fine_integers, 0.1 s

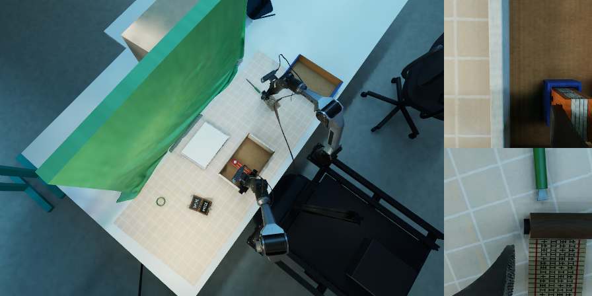R 460 -395 78, 21 -7 -97, -26 -97 1, 93. L 266 110 58, 27 2 -96, 5 -100 -1, 19. Camera 319 238 1218, 13 -16 -98, -78 -63 0
45970,-39484,7774,30564,-4021,3447,9293,26585,10956,5754,-30933,-705,-4280,1939

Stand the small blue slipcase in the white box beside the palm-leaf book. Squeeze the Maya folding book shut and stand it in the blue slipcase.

45946,-39480,7749,30566,-4020,3434,9324,26729,10846,5743,-31004,-736,-4369,0
